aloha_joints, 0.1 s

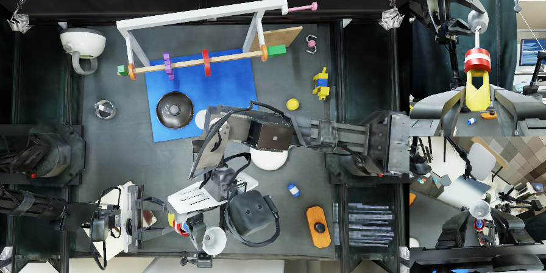R joints -7 18 -29 67 99 -115, -147 -16 378, -91 0 -42, -21 85 48, 45. L joints -38 7 54 144 87 -162, -146 69 244, 0 -94 34, -100 0 -1, 32. Camera 3 -10 870, 6 1 -100, 0 -100 -1
[-0.663, 0.122, 0.939, 2.516, 1.518, -2.827, 0.50, -0.128, 0.311, -0.503, 1.168, 1.732, -2.002, 0.72]

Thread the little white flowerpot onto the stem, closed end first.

[-0.663, 0.122, 0.939, 2.516, 1.518, -2.827, 0.32, -0.128, 0.324, -0.500, 1.169, 1.725, -2.019, 0.46]
